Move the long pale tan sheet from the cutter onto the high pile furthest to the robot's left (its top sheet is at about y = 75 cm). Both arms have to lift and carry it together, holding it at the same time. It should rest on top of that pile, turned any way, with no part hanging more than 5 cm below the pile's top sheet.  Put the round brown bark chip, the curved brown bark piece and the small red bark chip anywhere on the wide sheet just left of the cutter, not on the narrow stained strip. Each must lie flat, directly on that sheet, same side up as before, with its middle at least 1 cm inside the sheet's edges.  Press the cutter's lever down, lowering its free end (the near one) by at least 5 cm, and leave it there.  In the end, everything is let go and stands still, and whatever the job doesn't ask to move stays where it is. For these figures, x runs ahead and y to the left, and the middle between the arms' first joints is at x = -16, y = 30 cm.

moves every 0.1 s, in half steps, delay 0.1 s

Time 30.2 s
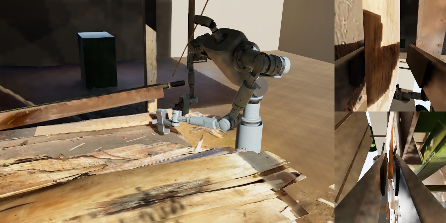C521 R509714825441500419499600500009e549629905 L474713783455521587491402519042e575674661

R499500502 L499480502509500503478
R501502504 L497476501511500506482
R499500504 L497480501510498501483
R499500504 L497480501508498503486
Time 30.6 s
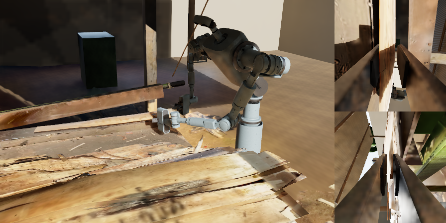C521 R509714825440500420500600500009e549629905 L474708783454513588494401512013e575674660

L499484502506500502487
L499490502506500502490
L498492499
L498500499
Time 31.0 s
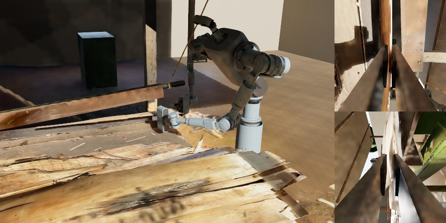C521 R509714826440500420500600500009e549629905 L474705784454509588497400508004e575674660

R503494497 L503492497500500500500
R505486491501500504493 L507480492499500502497
R508482490498500506493 L508478490497500503497
R506490494 L506484494
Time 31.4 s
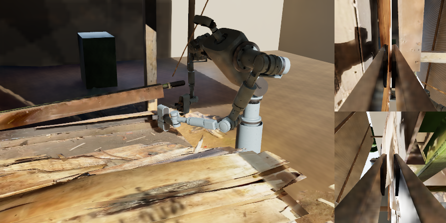C521 R510711824441498420499600498009e549628905 L475701783453509588497400508004e574675655

R505490493500500506493 L508482494498500506497
R505484493501500509493 L510478491498500506497e502506475
R507484492502500507493 L510478491498500506497
R508484490500500506493 L510476491497500508497
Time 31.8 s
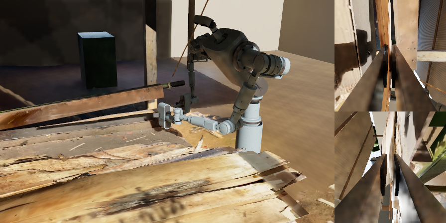C521 R512709822441496419496600497009e550628905 L476697781452508588499400509004e573675649

R505486491500500506493 L510478491498500506497
R505486491502500507493 L510478491498502506497
R507484492502500507493 L510476491495502507497
R507484492501500509493 L508476490495500509497
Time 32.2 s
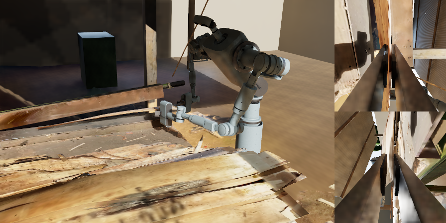C521 R513705820442493419494600496009e550628906 L479693779453508588501400510004e572675643

R504490495502500507493 L506486496495500507497
L503496499e528514516
Le520510516
hold
